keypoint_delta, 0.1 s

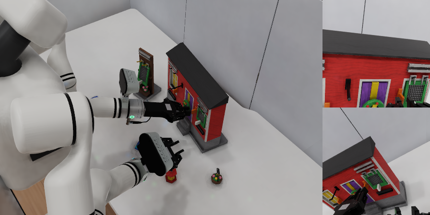R 43 828 618, 56 46 69, 48 50 -72, 22. L 76 845 769, 95 26 17, 22 -14 -97, 14. Camera 989, 0 73 68, 100 0 0

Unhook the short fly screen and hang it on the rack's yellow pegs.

R500500500502503497498498503 L498491497499508496497509505
